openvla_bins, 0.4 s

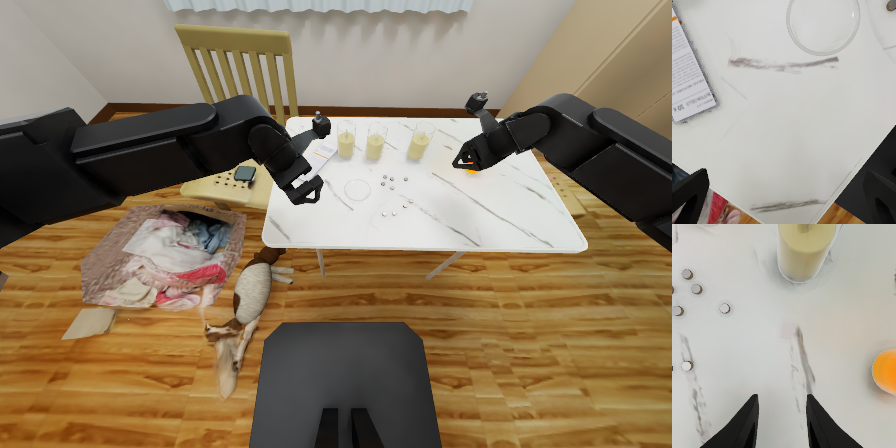R 298 -149 506, -24 11 97, 84 -48 26, 29. L -72 -88 459, 27 31 91, 56 72 -41, 99. Base. Camera 468, 0 -50 -87

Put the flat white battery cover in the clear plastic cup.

112 120 158 132 137 155 76 94 140 116 130 127 128 253 128 128 128
